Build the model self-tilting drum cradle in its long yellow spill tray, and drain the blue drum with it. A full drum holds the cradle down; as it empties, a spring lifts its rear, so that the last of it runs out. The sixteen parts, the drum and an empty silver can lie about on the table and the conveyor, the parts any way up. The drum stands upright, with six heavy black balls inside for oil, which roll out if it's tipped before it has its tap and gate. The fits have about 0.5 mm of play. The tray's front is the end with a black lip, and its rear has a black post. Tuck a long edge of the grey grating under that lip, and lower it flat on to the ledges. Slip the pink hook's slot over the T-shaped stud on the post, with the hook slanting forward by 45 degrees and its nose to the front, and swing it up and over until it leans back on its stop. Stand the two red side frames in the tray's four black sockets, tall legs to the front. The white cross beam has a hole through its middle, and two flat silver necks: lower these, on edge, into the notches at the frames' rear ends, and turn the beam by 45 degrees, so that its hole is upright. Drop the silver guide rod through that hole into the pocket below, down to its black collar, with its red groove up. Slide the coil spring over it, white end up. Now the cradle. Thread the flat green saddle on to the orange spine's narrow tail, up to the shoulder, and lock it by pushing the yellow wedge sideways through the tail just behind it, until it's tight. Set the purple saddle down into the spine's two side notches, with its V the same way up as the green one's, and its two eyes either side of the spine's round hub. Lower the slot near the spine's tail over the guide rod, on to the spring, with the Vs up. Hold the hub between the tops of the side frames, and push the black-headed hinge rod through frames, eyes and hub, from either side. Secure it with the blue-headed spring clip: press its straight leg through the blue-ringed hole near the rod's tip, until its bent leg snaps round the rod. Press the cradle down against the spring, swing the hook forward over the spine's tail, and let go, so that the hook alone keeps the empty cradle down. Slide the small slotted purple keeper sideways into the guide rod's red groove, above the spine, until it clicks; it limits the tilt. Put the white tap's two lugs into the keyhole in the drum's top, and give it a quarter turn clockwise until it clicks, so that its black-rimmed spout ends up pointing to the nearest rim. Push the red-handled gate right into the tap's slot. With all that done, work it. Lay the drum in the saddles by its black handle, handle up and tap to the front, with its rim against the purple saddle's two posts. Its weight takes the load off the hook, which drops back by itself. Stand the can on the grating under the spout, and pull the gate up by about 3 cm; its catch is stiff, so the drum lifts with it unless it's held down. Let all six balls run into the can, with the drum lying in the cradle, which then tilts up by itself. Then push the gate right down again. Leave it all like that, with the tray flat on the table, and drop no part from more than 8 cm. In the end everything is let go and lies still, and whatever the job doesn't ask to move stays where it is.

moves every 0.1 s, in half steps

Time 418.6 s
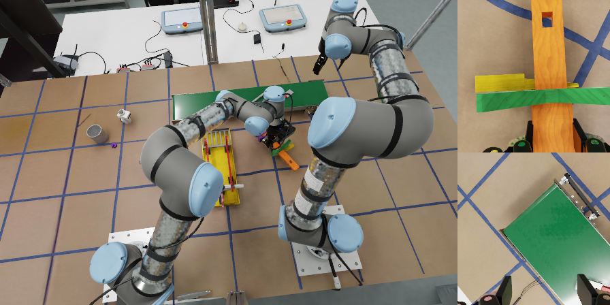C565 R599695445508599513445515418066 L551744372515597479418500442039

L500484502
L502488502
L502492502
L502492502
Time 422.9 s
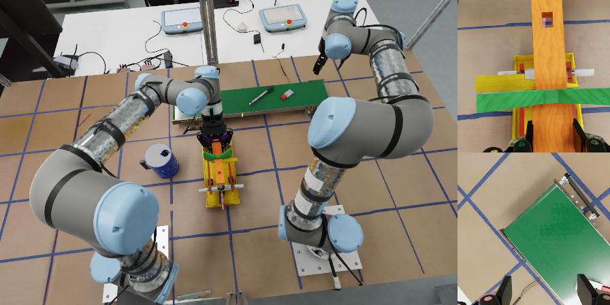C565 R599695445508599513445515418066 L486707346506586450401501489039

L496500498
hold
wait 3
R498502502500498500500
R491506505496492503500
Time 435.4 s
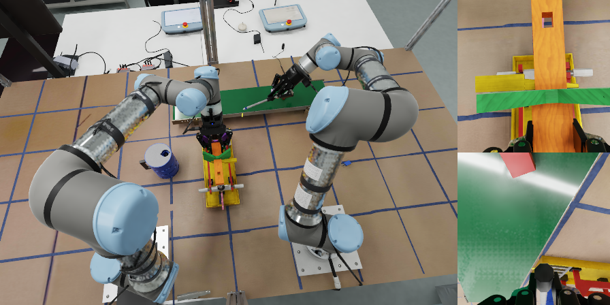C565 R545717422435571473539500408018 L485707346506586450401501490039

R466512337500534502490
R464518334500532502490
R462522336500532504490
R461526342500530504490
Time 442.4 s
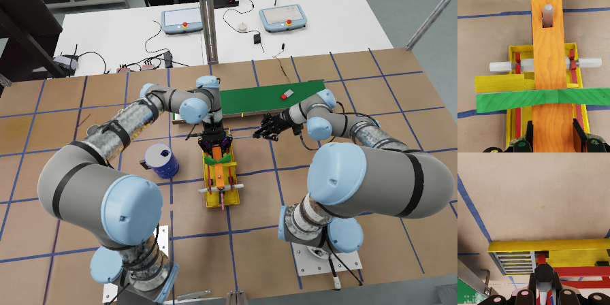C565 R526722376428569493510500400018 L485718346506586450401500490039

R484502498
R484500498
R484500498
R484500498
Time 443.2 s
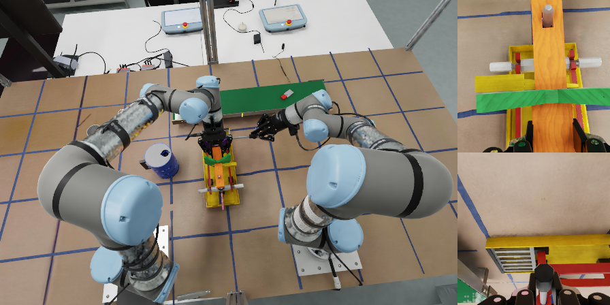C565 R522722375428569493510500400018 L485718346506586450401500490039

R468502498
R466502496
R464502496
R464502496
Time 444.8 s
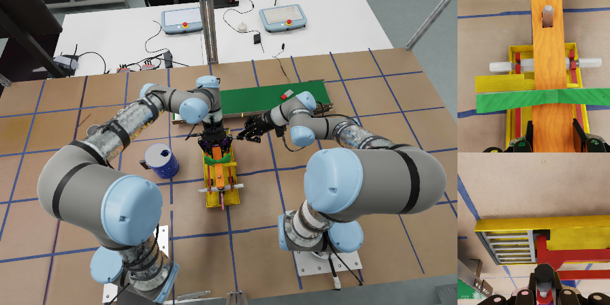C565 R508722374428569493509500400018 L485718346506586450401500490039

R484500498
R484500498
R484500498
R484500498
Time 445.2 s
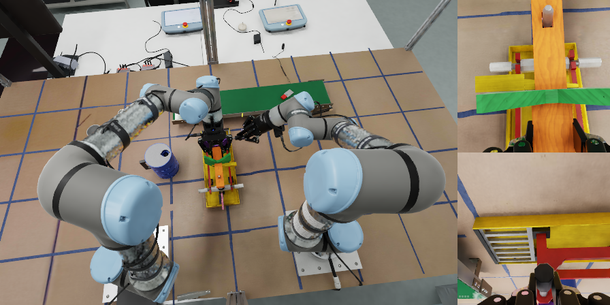C565 R507722374428569493509500400018 L485718346506586450401500490039

R482500498
R482500500
R480500500
R478500497
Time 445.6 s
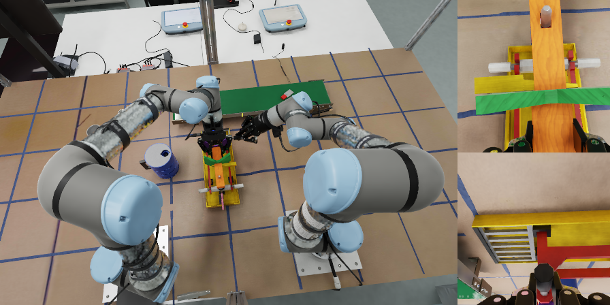C565 R505723374428569493509500400018 L485718346505586449401500490039

R478500497
R478500495
R477500493 L504500500
R477500493 L506500503
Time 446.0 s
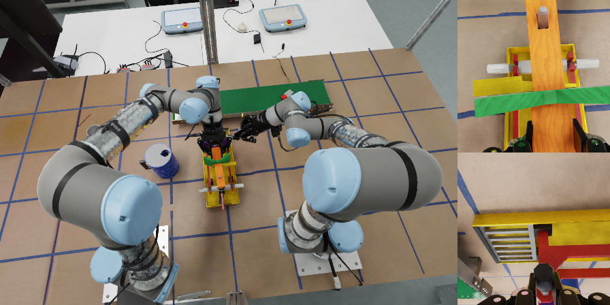C565 R504723374428569494509500400018 L484718345505586449401500490039

R475498491 L506500503
R475498491 L506500503
R475498491 L506500503
R477498491 L506500503
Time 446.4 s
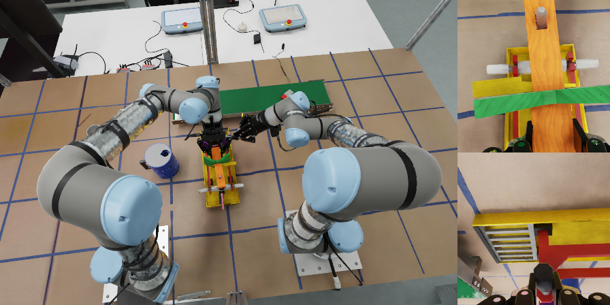C565 R503723375428570494509500400018 L484718345505586449401500490039

R475500489 L508500503
R473500489 L508500503
R475500489 L508500503
R477500489 L510500503
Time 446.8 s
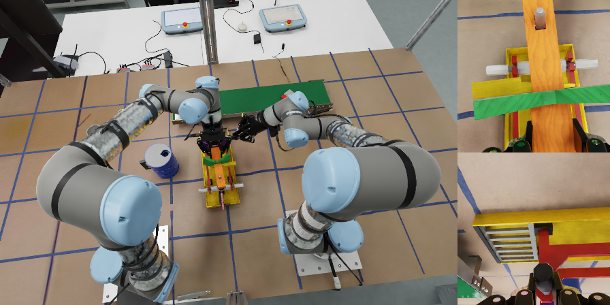C565 R502723375428569494509500400018 L484718345505586449401500490040

R475500489 L509500505
R475498489 L509500505
R475498489 L509500505
R477498489 L511500505
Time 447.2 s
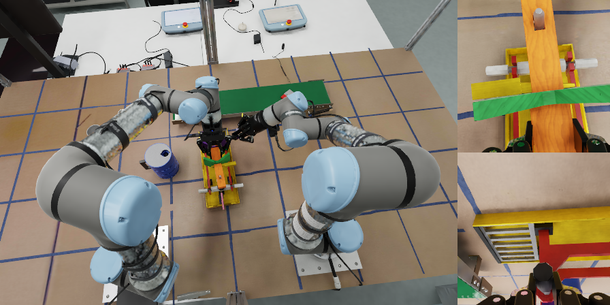C565 R502723375428570494509500400018 L484718345505586449401500490040

R475498487 L511502505
R473500489 L511502505
R473500487 L511502505
R477500487 L513500508
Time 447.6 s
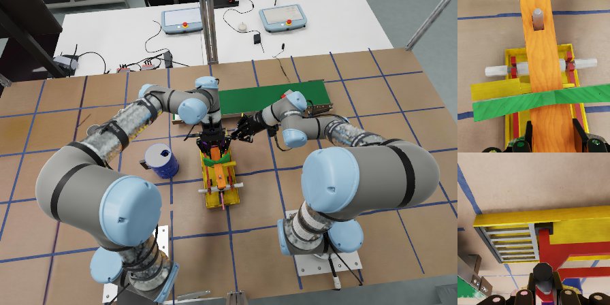C565 R501723375428570494509500400019 L483718345505586449401500490040

R477500487 L513500508
R479500487 L513500508
R479500487 L513500508
R483498488 L513500508
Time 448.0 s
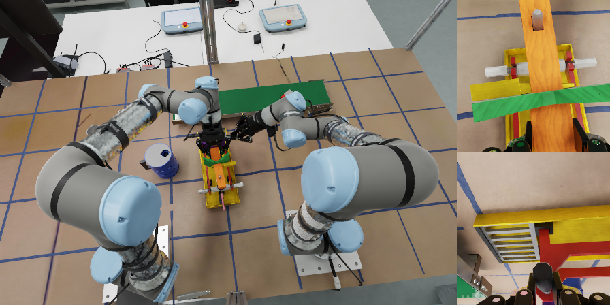C565 R500723375428570494509501400019 L483718345505586449401499490040

R484498486 L513500508
R483498488 L515502508
R483500488 L515502508
R485500488 L513502508
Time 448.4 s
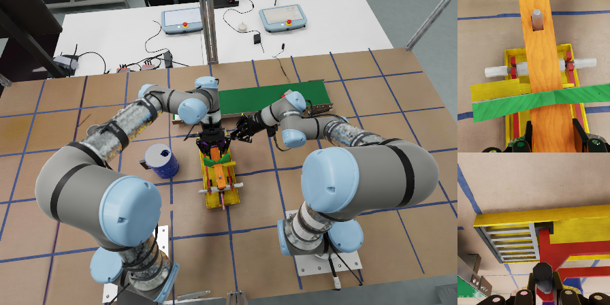C565 R500723375428570494509501400019 L483718345505586449401499490040

R485500488 L513500508
R485500488 L515500508
R485500490 L515502510
R485500490 L515502510
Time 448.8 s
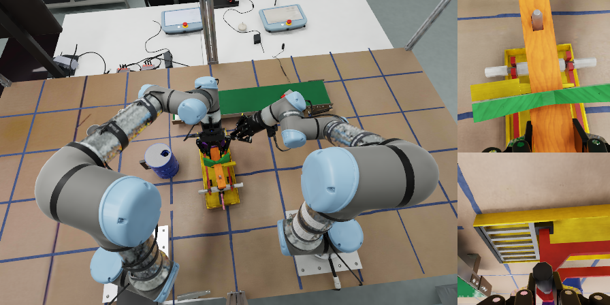C565 R500723375428570494509501400019 L483718345505586449401499490040

R485500488 L515502508
R485500488 L513500508
R485500488 L515502510
R487500490 L515502510
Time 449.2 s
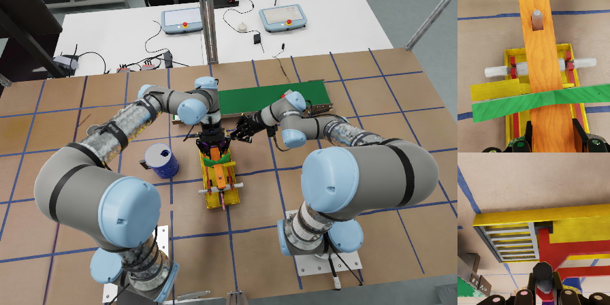C565 R500723374428569494509501400019 L483718345505586449401500490040

R487500490 L515502510
R487498488 L513500508
R487498488 L513500508
R487498488 L515500510
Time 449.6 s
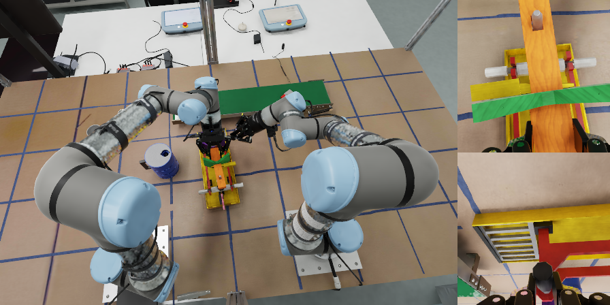C565 R500723374428569494509500400019 L483718345505586449401500490040

R487500490 L515502510
R487500490 L513502510
R487498488 L513502508
R487498488 L513500508
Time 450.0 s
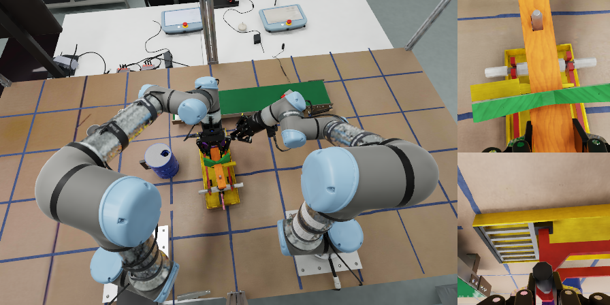C565 R500723374428569494509500400019 L483718345505586449401500490040

R487498490 L513502510
R487500490 L513502510
R487500490 L513502510
R487498488 L513500508
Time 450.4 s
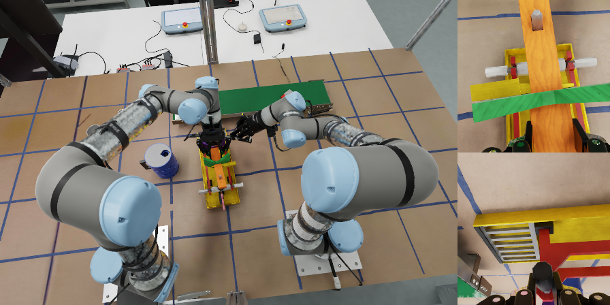C565 R500723374428570494509500400019 L484718345505586449401500490040

R487498488 L513500508
R487498490 L513500510
R487500490 L513502510
R487500488 L513502508
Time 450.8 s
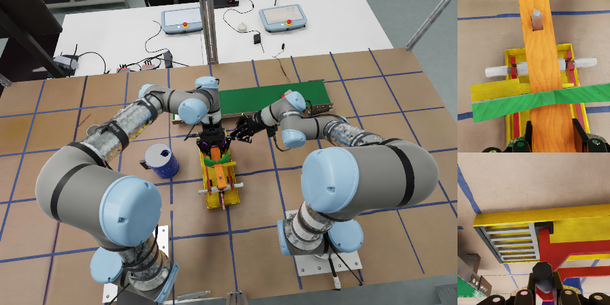C565 R500723374428570494509500400019 L484718345505586449401499490040

R487500488 L511502507
R487498488 L511502507
R487500490 L513502510
R487500490 L513500510
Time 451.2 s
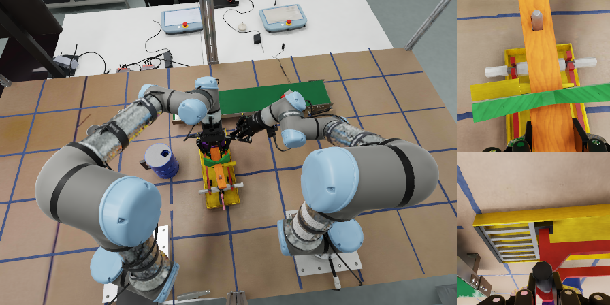C565 R500723374428570494509501400019 L484718345505586449401500490040

R487500488 L513500508
R487498488 L513500508
R487498488 L513500508
R487500490 L513502510
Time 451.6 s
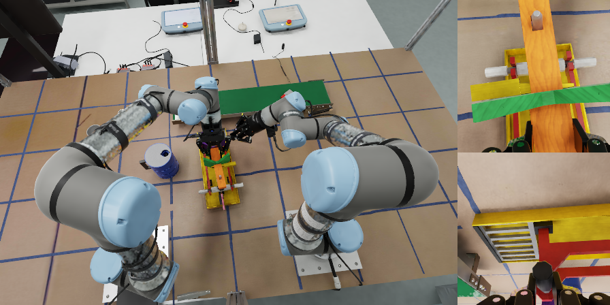C565 R499723374428569494509500400019 L484718345505586449401500490040

R489500491 L513502510
R487500490 L513502510
R487498488 L511500509
R487498490 L513500510
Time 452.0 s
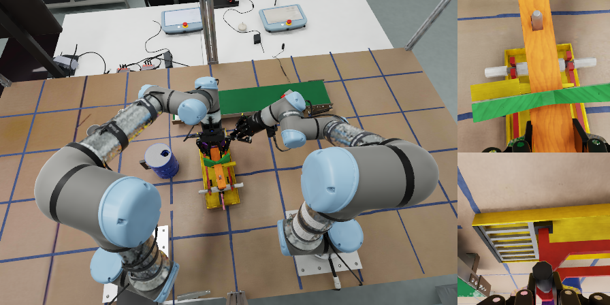C565 R499723374428569494509500400019 L483718345505586449401500490040

R489500491 L513500510
R489500491 L513500510
R489500491 L513502508
R489500489 L511502507
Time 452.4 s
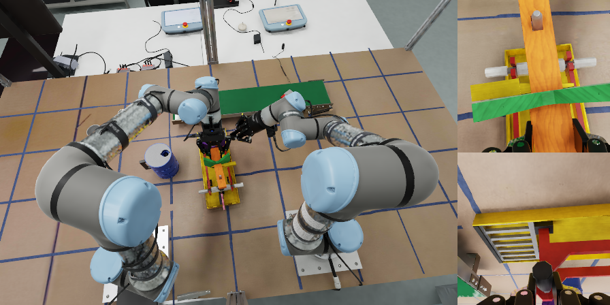C565 R499723374428570494509501400019 L484718345505586449401499490040

R489500491 L513502510
R489500491 L513502510
R489500491 L513502510
R489500491 L511500507
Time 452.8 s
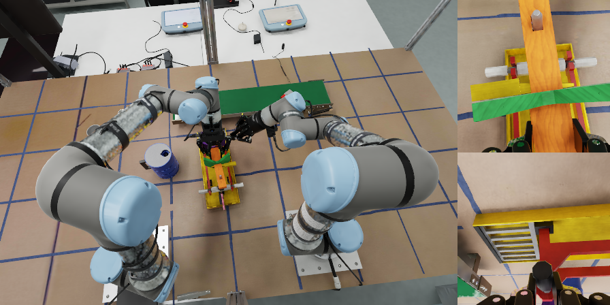C565 R499723374428570494509501400019 L484718345505586449401499490040

R489498489 L511500507
R489498491 L511500509
R489500491 L513500510
R489498491 L513500510
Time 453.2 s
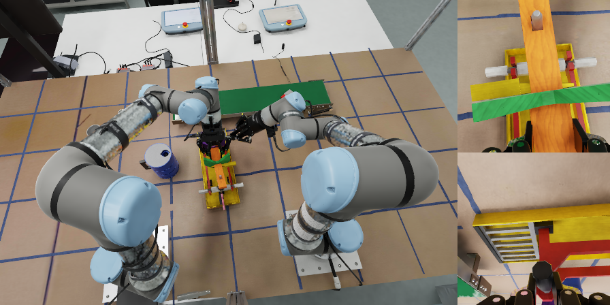C565 R499723374428569494509500400019 L484718345505586449401500490040

R489500491 L511500507
R489500491 L511502507
R493500491 L511502509
R497500492 L511502509
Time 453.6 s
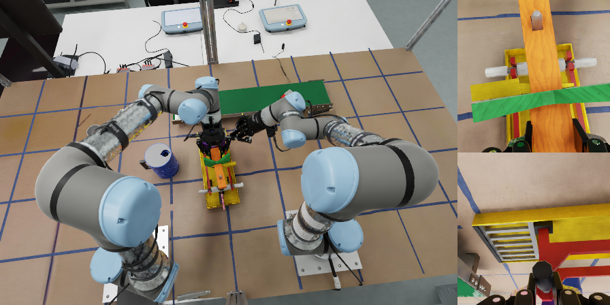C565 R499723374428569494509500400019 L484718345505586449401500490040

R499500492 L511502509
R501500492 L511500507
R503498492 L511500507
R505498493 L509500509
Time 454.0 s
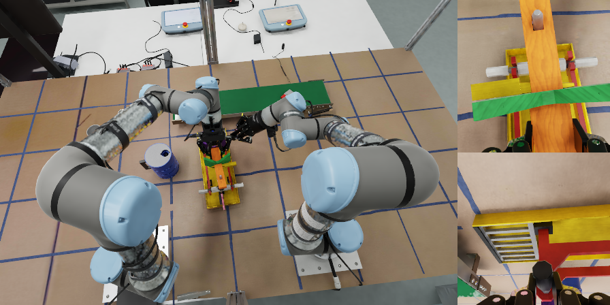C565 R500723374428569494509500400019 L484718345505586449401500490040

R505498493 L509500509
R505500493 L507500507
R503500494 L507502507
R503500494 L505502505
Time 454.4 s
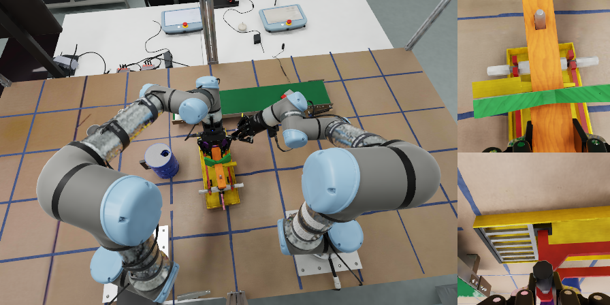C565 R501722374428569494509500400018 L484718345505586449401500490040

R505500495 L505502505
R505500495 L505502505
R505500495 L503500504
R506500497 L503500504
